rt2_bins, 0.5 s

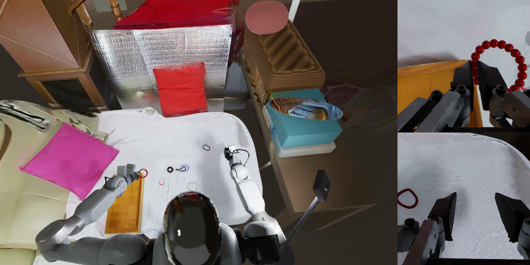R 662 -268 128, 87 0 -50, 0 -100 0, 44. L 540 345 131, 59 -17 -79, -20 -98 7, 9. Camera -90 -20 1433, 57 -3 -82, -10 -99 -3

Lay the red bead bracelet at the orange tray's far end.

0 128 128 128 128 128 128 141 109 208 76 124 127 152 242
